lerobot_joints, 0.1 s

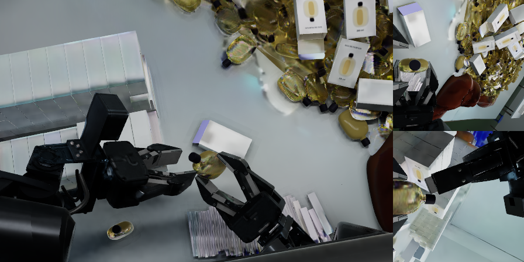R joints 15 -37 53 -103 18 -16 -33, 276 -14 159, 82 58 3, 51 -74 45, 45. L joints 11 22 -15 -135 1 68 -63, 281 40 194, 6 -84 -54, -83 -34 44, 43. Camera 156 33 902, 24 -4 -97, -15 -99 0
{"right_j1.pos": 14.8, "right_j2.pos": -37.0, "right_j3.pos": 53.1, "right_j4.pos": -102.7, "right_j5.pos": 18.3, "right_j6.pos": -16.1, "right_j7.pos": -32.8, "right_grip.pos": 42, "left_j1.pos": 10.8, "left_j2.pos": 22.0, "left_j3.pos": -14.8, "left_j4.pos": -134.5, "left_j5.pos": 1.4, "left_j6.pos": 68.3, "left_j7.pos": -62.7, "left_grip.pos": 40}

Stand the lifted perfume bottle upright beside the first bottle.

{"right_j1.pos": 14.8, "right_j2.pos": -36.6, "right_j3.pos": 53.3, "right_j4.pos": -103.3, "right_j5.pos": 18.5, "right_j6.pos": -15.3, "right_j7.pos": -32.6, "right_grip.pos": 32, "left_j1.pos": 10.4, "left_j2.pos": 21.2, "left_j3.pos": -16.0, "left_j4.pos": -133.3, "left_j5.pos": 0.9, "left_j6.pos": 67.6, "left_j7.pos": -61.8, "left_grip.pos": 33}
